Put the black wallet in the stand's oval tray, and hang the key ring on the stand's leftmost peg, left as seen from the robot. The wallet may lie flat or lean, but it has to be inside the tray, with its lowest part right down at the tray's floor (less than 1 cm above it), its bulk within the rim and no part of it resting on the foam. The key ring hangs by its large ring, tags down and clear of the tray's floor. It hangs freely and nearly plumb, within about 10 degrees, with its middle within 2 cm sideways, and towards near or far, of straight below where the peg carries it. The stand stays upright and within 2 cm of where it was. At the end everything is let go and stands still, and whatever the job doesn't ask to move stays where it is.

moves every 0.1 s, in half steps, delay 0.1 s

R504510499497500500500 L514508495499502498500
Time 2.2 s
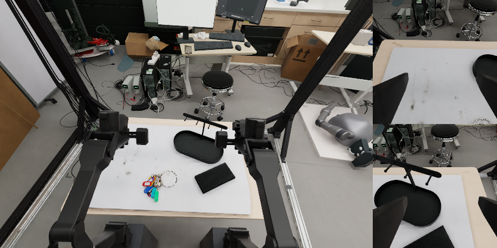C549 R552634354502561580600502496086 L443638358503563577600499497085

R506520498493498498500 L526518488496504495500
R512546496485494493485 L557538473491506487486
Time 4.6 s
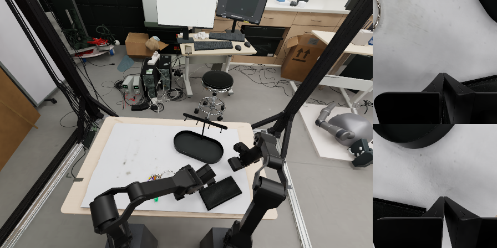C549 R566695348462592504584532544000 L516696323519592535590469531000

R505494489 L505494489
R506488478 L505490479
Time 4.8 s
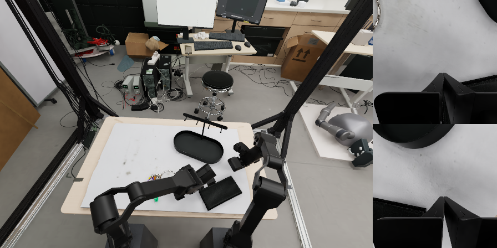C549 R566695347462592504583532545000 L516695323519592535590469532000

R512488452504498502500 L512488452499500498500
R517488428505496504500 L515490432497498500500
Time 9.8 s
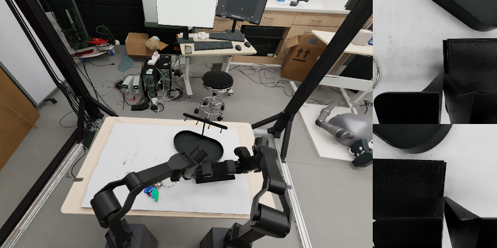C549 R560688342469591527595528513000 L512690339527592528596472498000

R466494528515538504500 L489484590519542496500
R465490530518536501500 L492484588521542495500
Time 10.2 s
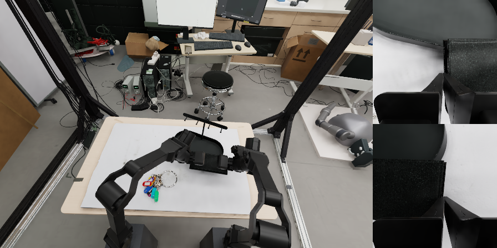C549 R554687348480587545596527490000 L508688358537587532591473469000

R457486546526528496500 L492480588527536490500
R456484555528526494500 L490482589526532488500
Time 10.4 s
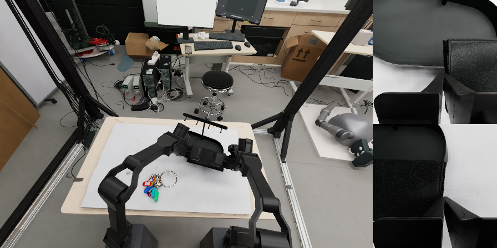C549 R551686352488584553595526481000 L506687367543584535586474456000

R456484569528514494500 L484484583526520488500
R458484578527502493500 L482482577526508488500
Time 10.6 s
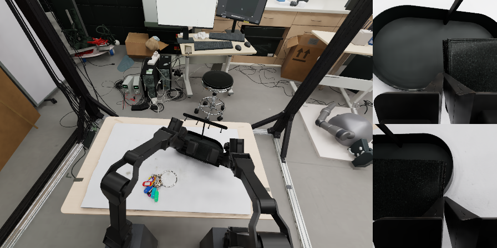C549 R547685358494578562594525476000 L503686377548578539582475448000

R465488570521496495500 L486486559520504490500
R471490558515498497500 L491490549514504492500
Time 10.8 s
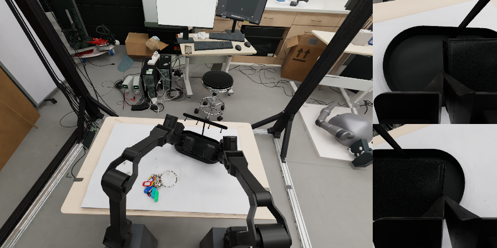C549 R544684366497574568595523479000 L500685384550574545582477447000

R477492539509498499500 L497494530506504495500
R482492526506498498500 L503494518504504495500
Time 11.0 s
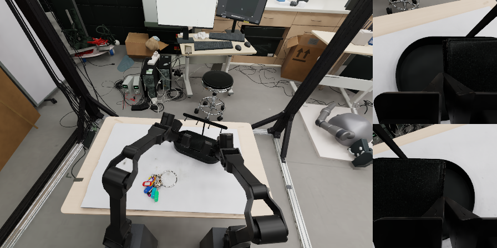C549 R543684370498572570595523480000 L499684388551572547581478446000

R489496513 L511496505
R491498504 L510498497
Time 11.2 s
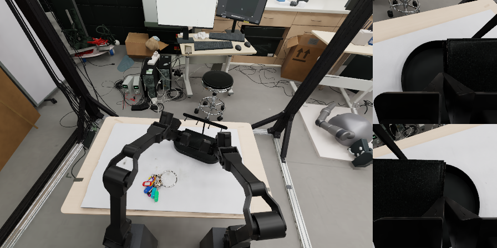C549 R542683371498571570595522480000 L498684389552571548581477446000

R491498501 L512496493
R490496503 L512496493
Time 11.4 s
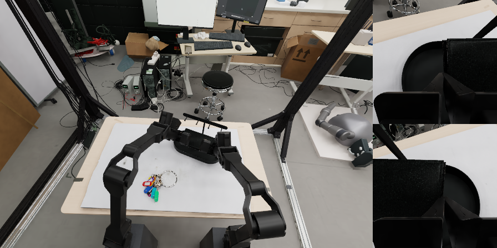C549 R542683371499571570595522480000 L499684389552571548581477446000

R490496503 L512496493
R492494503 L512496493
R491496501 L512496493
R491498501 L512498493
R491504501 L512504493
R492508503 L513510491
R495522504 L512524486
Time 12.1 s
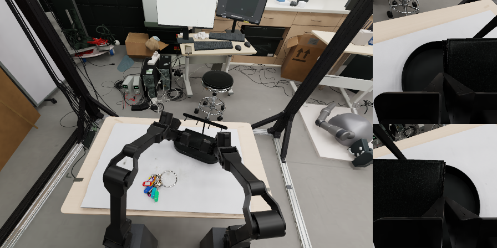C549 R543684371499571570595522480000 L499685389552571548581477445000

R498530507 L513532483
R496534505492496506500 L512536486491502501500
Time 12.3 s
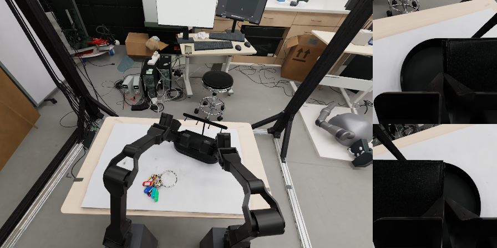C549 R543688371499571570595522479000 L499688388552571548581477445000

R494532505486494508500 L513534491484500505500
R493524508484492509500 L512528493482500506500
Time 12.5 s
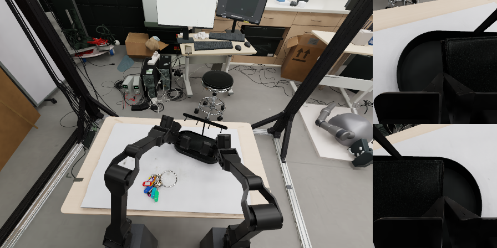C549 R544691371497575566595523479000 L499692388550574544582476447000

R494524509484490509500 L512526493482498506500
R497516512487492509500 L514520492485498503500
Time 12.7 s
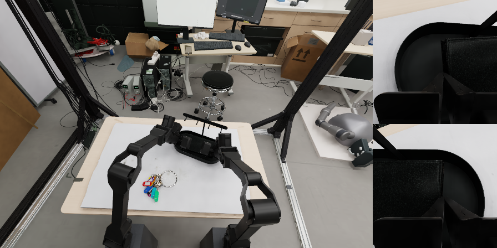C549 R544694372493578562595524479000 L499695388548578541583475450000

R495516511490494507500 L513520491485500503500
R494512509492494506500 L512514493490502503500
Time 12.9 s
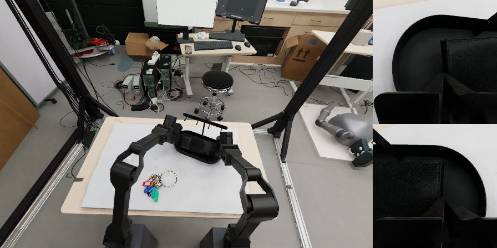C549 R545696373491581558595525480000 L499697387546581538584474453000

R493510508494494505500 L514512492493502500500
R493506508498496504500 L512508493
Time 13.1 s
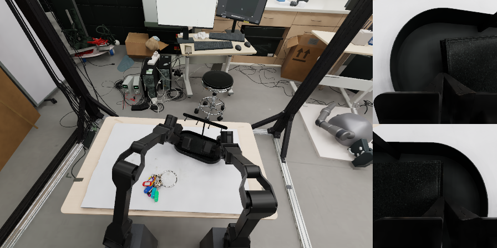C549 R545697373489582556594526480000 L499698387545582536585474454000

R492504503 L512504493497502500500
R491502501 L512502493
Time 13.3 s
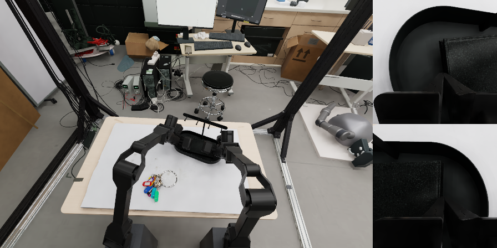C549 R545698374489582556594526480000 L499699387544582536585474454000

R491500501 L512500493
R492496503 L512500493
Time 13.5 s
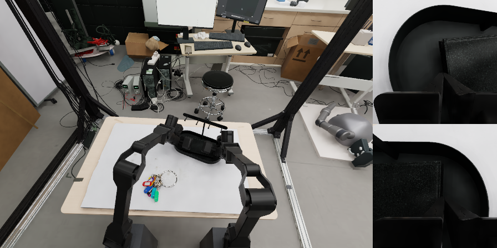C549 R545698374489582556594526480000 L499699387544583535585474454000

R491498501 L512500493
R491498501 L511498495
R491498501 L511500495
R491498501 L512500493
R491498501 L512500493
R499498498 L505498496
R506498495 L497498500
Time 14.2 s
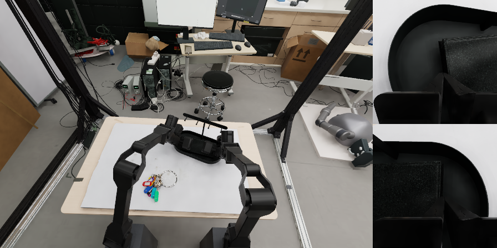C549 R545698374488582556594527480000 L499699387544583535585474454000

R510496493 L492498503
R515494494 L488494507
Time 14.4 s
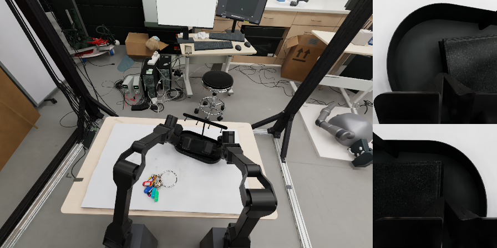C549 R545698373486582556594528482000 L499699387546582534584472453000

R515488497 L488488507
R508482497 L492482503
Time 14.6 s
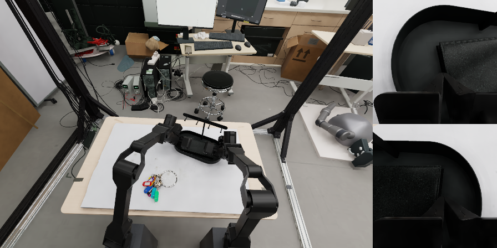C549 R547697372486582556594528482000 L498698387546582533584472453000

R505468496 L494468499
R504456495 L493460498
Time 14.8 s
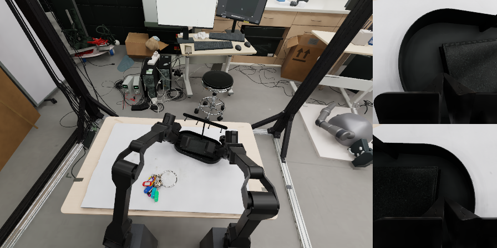C549 R547694372486582556594528482000 L497696387546582533584472453000

R499454486 L489452488
R494456475 L485454479
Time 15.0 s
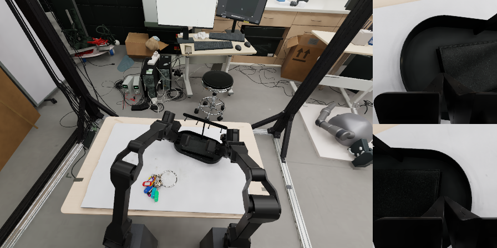C549 R547690371486582556594528482000 L496691387546582534584472453000

R493470470 L481468460
R492484469498498501500 L477484445498502501500
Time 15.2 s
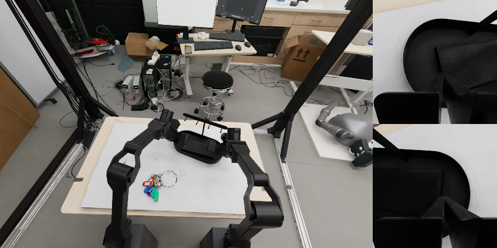C549 R546686368486581556594529483000 L494687383546582534584472453000

R493490456 L466496416495514521519
R497486445 L456496396494528536519
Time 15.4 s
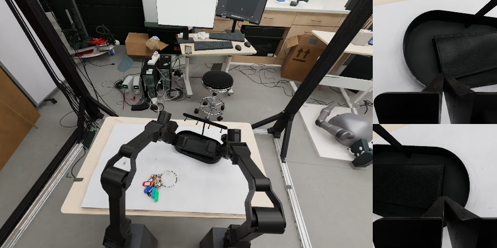C549 R546685364485582555594529483000 L491686376544584531583474451002

R502488444500502500517 L455502394493540548540
R508488450500504500517 L456512403488546548523
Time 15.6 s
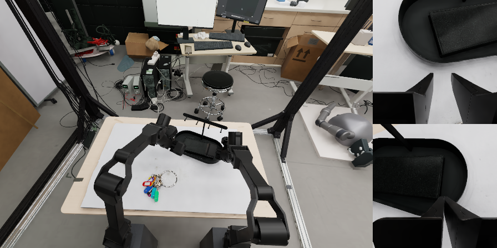C549 R546683358485582555594529483002 L487686365534591524579486440030

R514490455500506500540 L460514411487552547539
R518490457500506500523 L462520411486554545522
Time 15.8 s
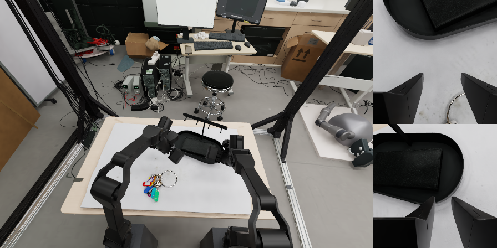C549 R547682353486582556594529481030 L483687356521597514568496427056

R522492459500508500539 L462520414485554541530
R525492460500510500523 L463518416484554539514
